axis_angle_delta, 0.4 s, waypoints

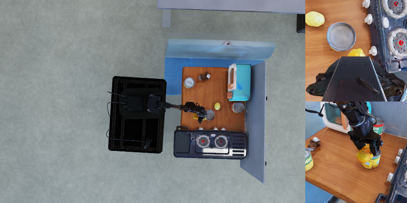R 306 -88 119, 29 -30 -91, -18 -95 26, 33. Camera -29 14 2020, 2 0 -100, 100 -1 2

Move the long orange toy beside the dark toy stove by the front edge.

position: -4.6 0.5 -7.1; rotation: -0.41 -0.78 0.47 1.8; gripper: 2.2
